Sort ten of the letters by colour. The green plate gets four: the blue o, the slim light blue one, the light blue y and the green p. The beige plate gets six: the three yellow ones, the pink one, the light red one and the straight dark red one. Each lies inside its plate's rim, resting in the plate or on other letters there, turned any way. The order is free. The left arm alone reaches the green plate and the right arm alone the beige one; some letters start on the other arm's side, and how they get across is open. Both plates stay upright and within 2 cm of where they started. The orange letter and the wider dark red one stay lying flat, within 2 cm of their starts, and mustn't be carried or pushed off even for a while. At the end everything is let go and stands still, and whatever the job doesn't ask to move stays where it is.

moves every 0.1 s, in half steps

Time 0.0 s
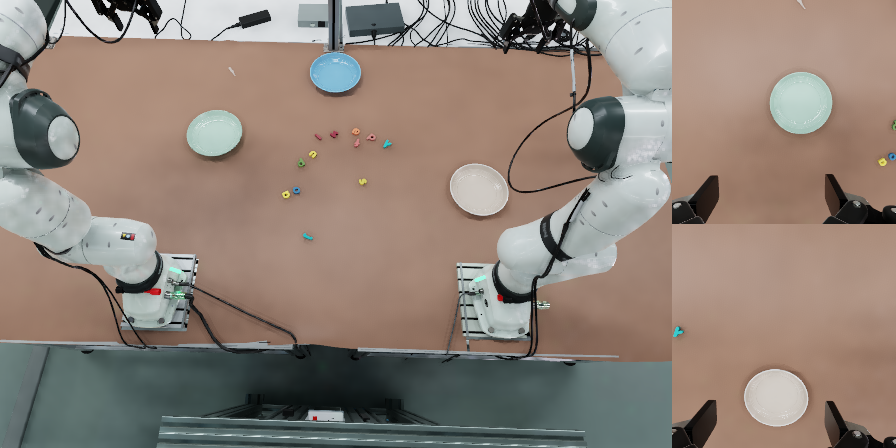C567 R634699460498599490600503504090e635630349 L383681456499600495599501490089e374627343

R484506498500502500481 L510508490500498500481
R470514496500504498481 L522516480500494500481
R424534490502508498482 L552542452500486500481
R384552486502514498500 L582562426502478500500
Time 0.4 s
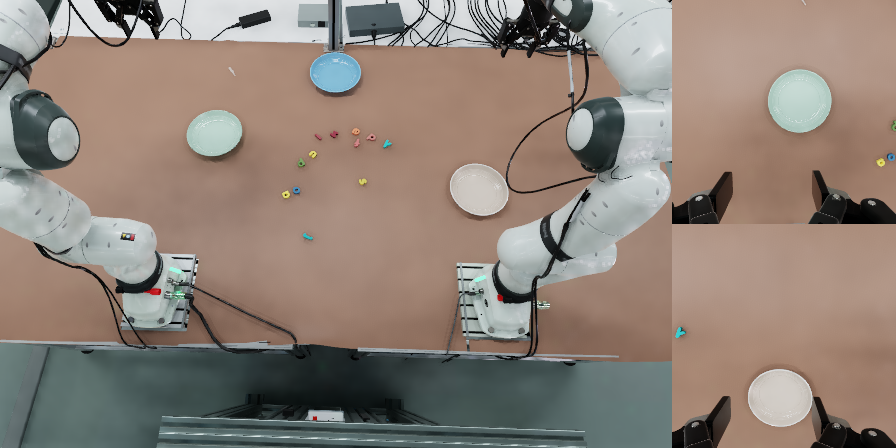C567 R629702460498599489600502502071e634630349 L386685455498600494600501493070e374627341

R342572478504518498500 L612586392504470498500
R318584470504522498500 L630600366506464498500
R312588464506524498500 L632608352506460498500
R314590462506526498500 L628612348506458498500
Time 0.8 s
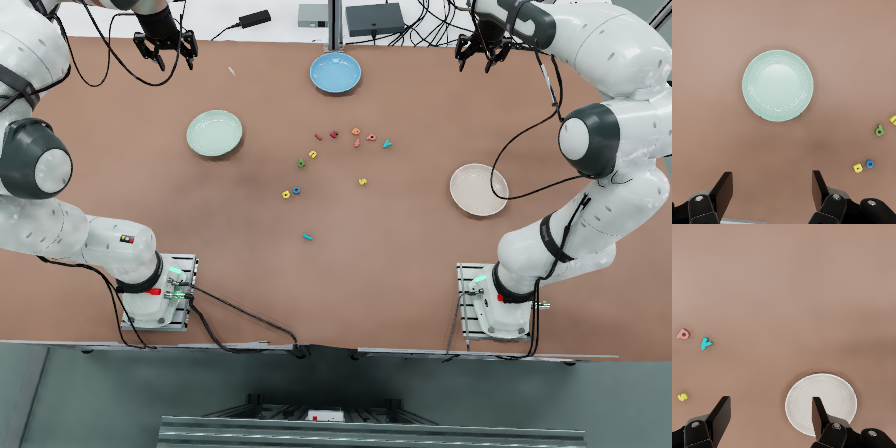C567 R602714457499600491600501492071e629630348 L405699440499600494600502510070e375625329

R320588464506526500500 L620612352506458498500
R326588468506526500500 L616612360506458498500
R330590474504526500500 L612612368506458498500
R332592478504526498500 L610610372506458498500
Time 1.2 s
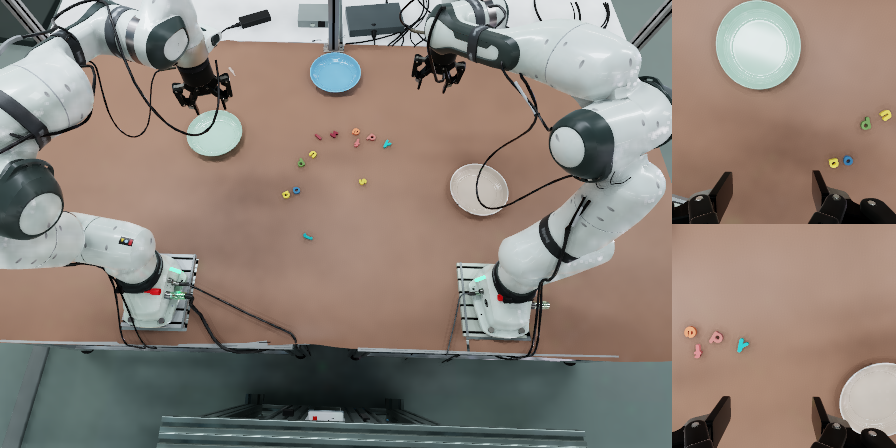C567 R575727451498600493598501479071e624632350 L425717420499600495596502529070e376626317

R336594482504526498500 L608608378506456498500
R338596486504524496500 L606606382506456498500
R342594490506524496500 L602606386506456498500
R342590494506524496500 L600606390506458498500
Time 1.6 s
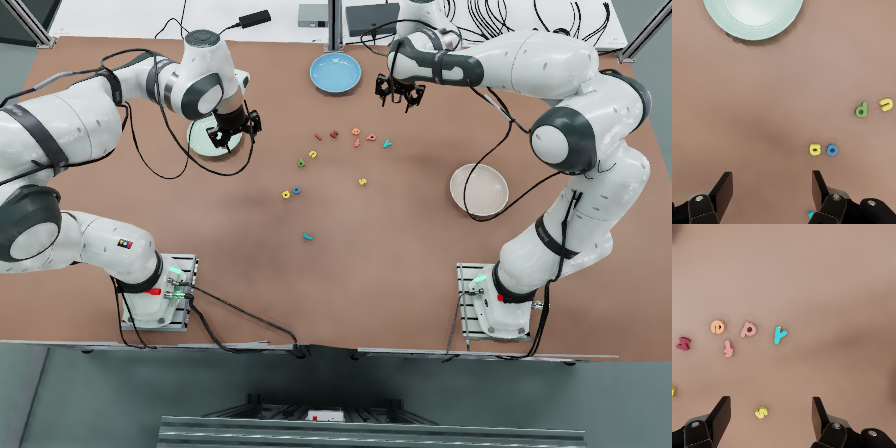C567 R550742446498600494594500467071e617636357 L443734403500600496588502548070e378626313

R342588498506524496500 L598606392506458498500
R342588500506524498500 L598606396504458498500
R344588502506524498500 L600610402502458498500
R346590504506524498500 L602614406500458498500
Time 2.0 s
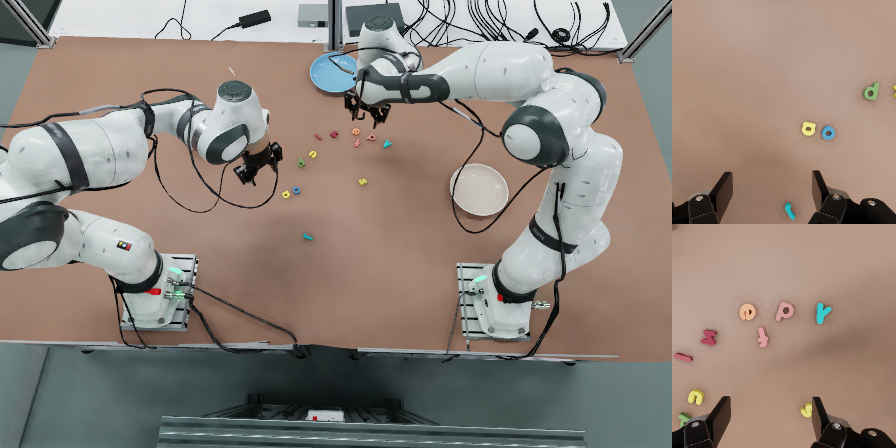C567 R528756442498600495590500456071e607644365 L457749387500600500576500565070e382627314

R348590506506524498500 L604616408498458498500
R350590508506526498500 L604618408498458498500
R354592510506526496500 L600620414498458500500
R356594510508526496500 L598620422496460498500
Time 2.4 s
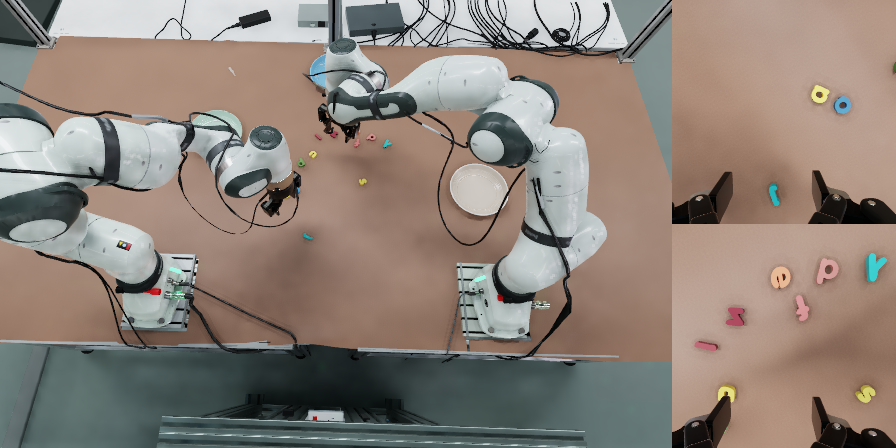C567 R507770439498600496584499445071e595657371 L471766373499600503561499579070e389627327

R396568514506518496500 L576588446494470496500
R408568516506516496500 L576586452490474494500
R416570516506516496500 L574590454492474496500
R432572516506514496500 L566592460496476498500
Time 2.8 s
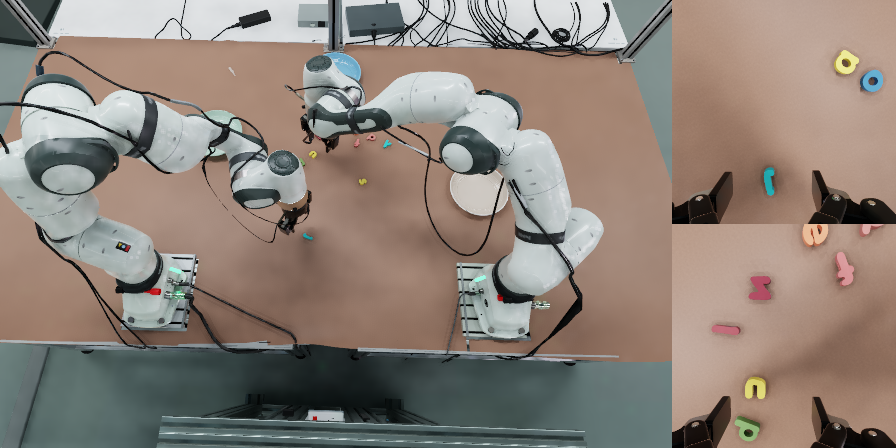C567 R493782438498600497579500439071e585670374 L480779366500600501550499587070e396632347

R444576514506512496500 L556596462496482498500
R464570514504508496500 L540584476496488500500
R480560516504504496500 L526570492498494500500e562542528
R488542518506502498500 L518550502e548528508
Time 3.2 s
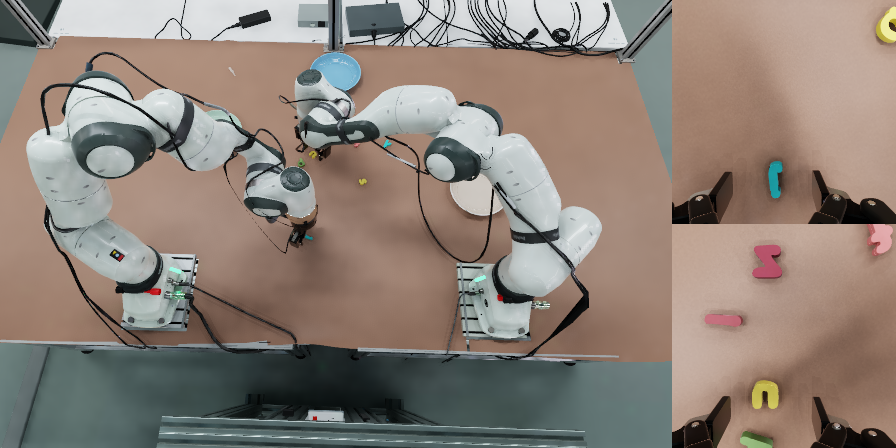C567 R488793438499600497577498436071e579680375 L484792361499600498544502590070e406640356

R492528518506502498500 L514534506
R490512516506502498500 L514516504
R490500514506502498500 L514504502
R490496514506502500500 L512498504
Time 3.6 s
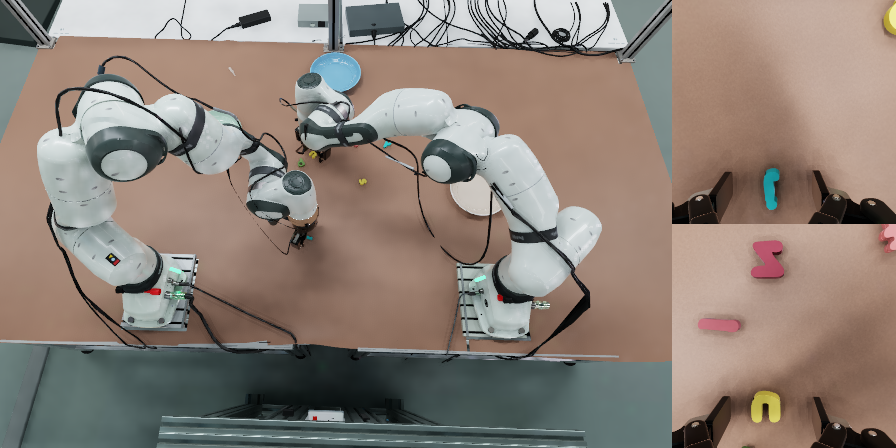C567 R488796438499600497577498436071e579683375 L484796361499600499545501590070e409642356

R492494512506502498500 L510498504
R492496512506502498500 L510498502
R494496510506502498500 L508498502
R494498508 L506500500
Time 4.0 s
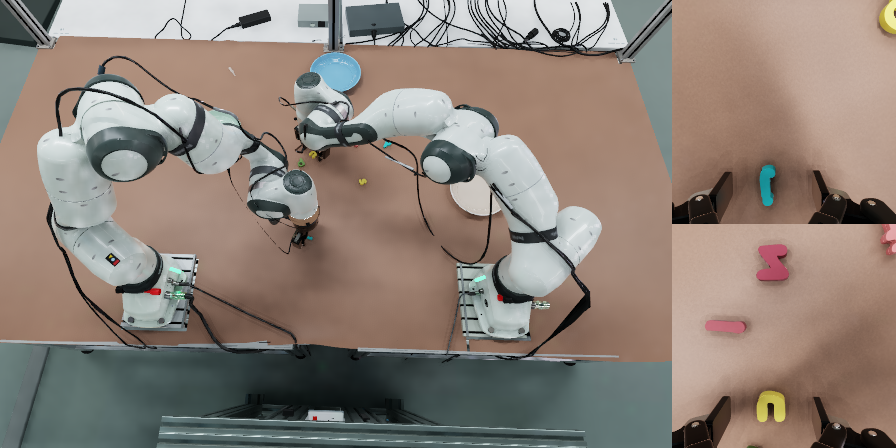C567 R487795439500600498576499435071e578683375 L485795362500600499544501590070e409642356

R496500506
R498502504
hold
hold
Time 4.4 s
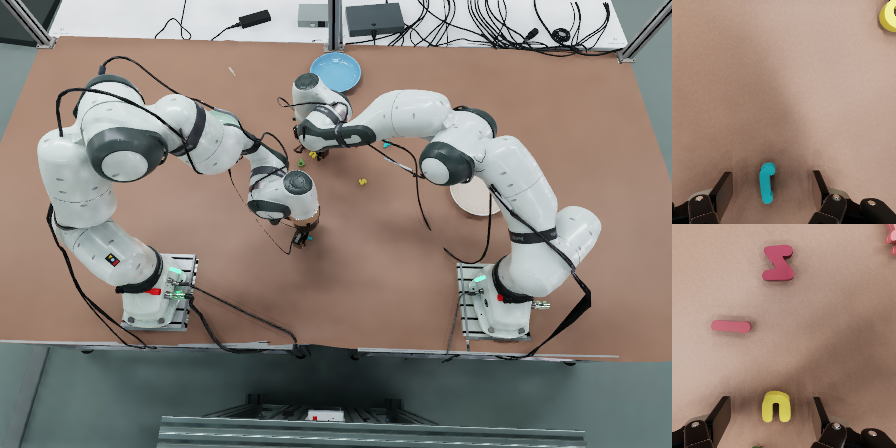C567 R487796440500600500576500435071e578684375 L486795361500600500544500590070e410642356

hold
hold
R502498498
R502498498
R502498496
R502498498
R502498498
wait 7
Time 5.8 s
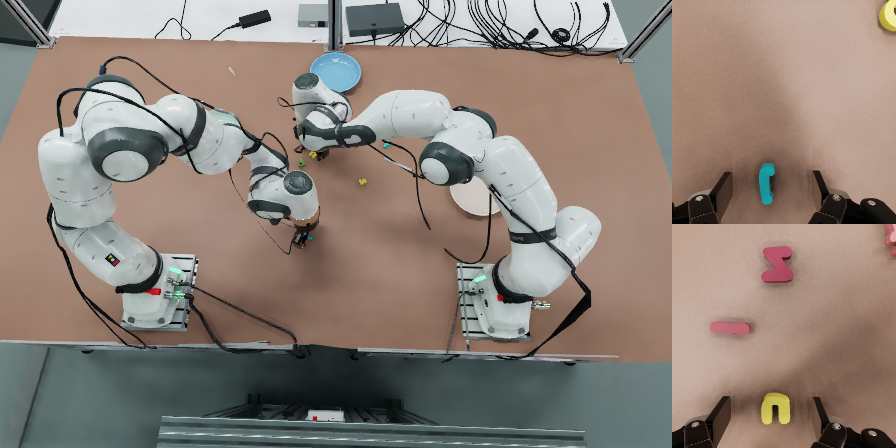C567 R487796440500600500576500435071e578684375 L486796362500600500544500590070e410642356

R498498494 L500498500500500500460
R496498490 L500496500500500500460
R496498492500498500460 L500496500500500500460
R496498492500498500460 L500496500500500500460e504494480
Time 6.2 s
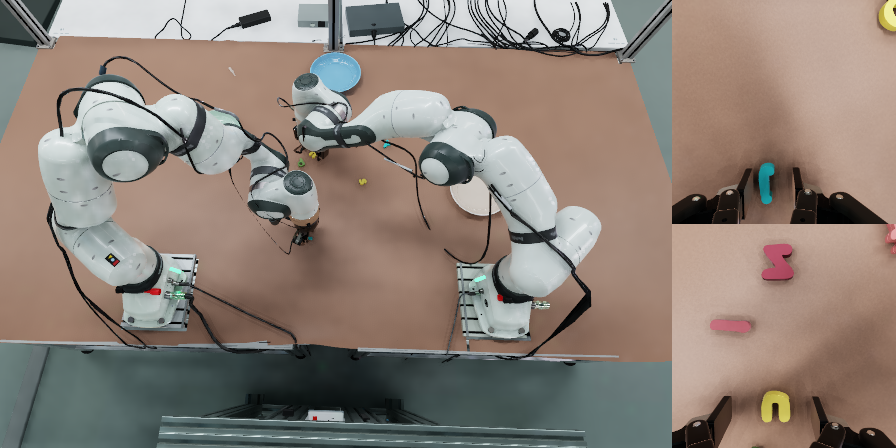C567 R487796440500600500576500435061e578684375 L486795362500600500544500590033e410642356

R498498494500500500460 L498498500500500500463e504494480
R498498494500500500460 L498498498500500500470
R500500494500500500466 L494498496498500500485
R502502494500500500472 L494498498498500500488
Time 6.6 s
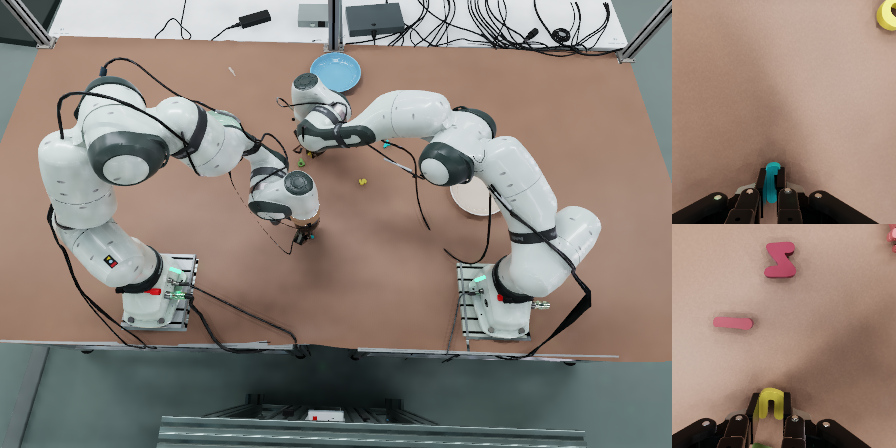C567 R486795440500600500576500435023e578684375 L486795362500600500543500590012e411641354

R502502494500500500478 L494488498498502500488
R504502496500500500478 L494478498500502500488
R504492496500500500478 L484448510
R504480496 L474418520
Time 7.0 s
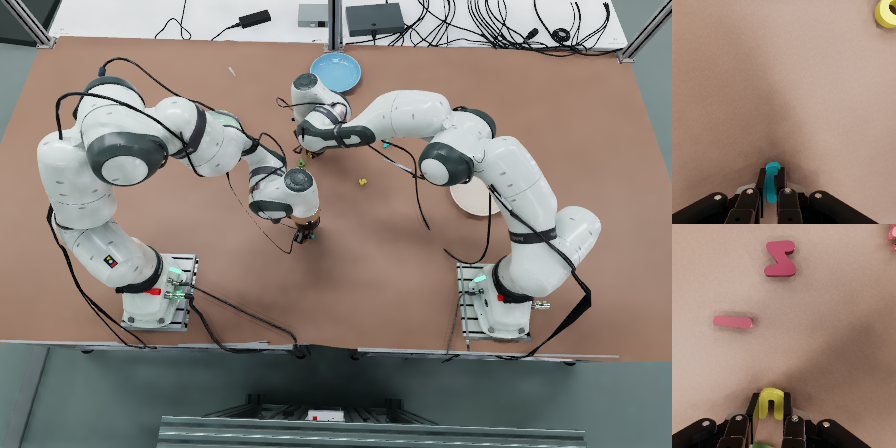C567 R486795439500600500576500435023e578683375 L487794362501600498544501590012e409640353

R518450492 L440406554502506502490
R534422490 L408406584504508502490
R580410480 L372428620506510502490
R624408472 L350450638506512504490
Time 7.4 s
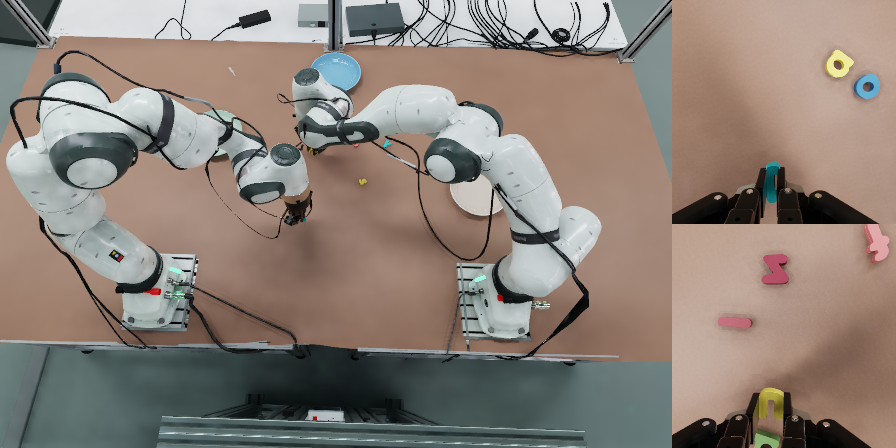C567 R489788439500600501577500436023e581676373 L478782375502600498548501588012e399634349

R672430460 L340472642504512504490
R702450450 L344484640502514504490
R720470440498500504490 L350490638502514504490
R724482432 L354492638502514502490
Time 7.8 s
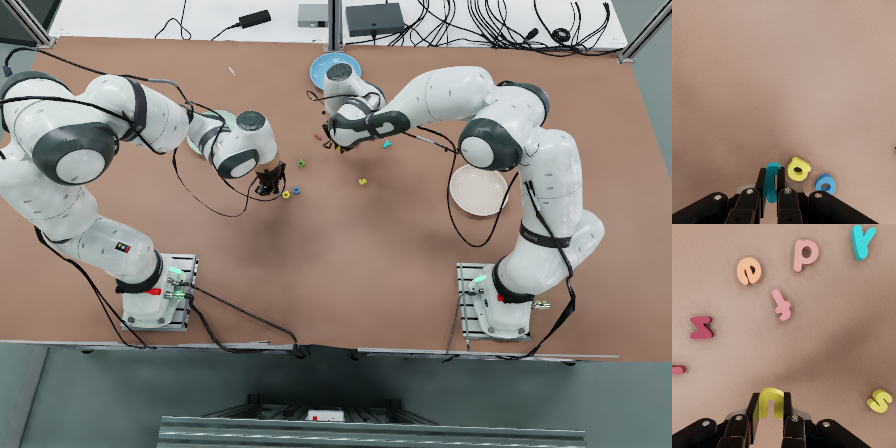C567 R516782435503600501576498435023e594655369 L456781398501600499554500584012e390631348

R720484428498502506490 L358492636502512502490
R714484430498502508490 L360490636500512502490
R708482434498502508490 L364490636500514502490
R706480440500502508490 L370490640498514502490
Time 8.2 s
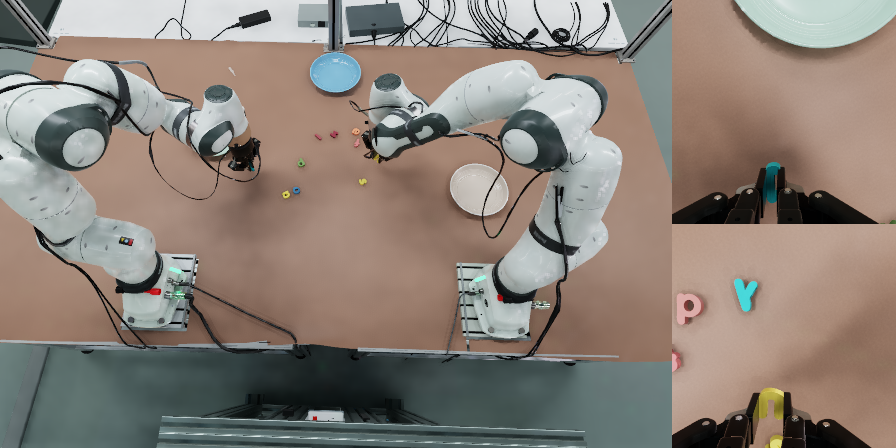C567 R548782426504600499575496434023e609641361 L433780419501600501559499581012e385631352

R704478446502502508490 L376494646498514502490
R702478450504502510490 L378500650496514502490
R698476452504502510490 L390516642496514502490
R698476454504502508490 L396530632496514502490e478542590
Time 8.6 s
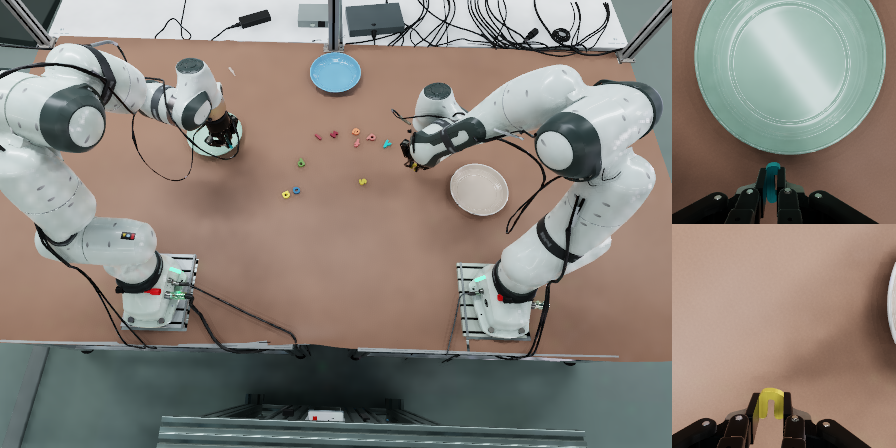C567 R579783418503600497575495434023e620633350 L414778440501600501564498577012e380633359

R696476456506502508490 L424548602496512502490e486546588
R694478460506502508490 L446558576496510504490
R678488464508502508490 L478562544496506504490
R662496470508502508490 L498562526498506504490
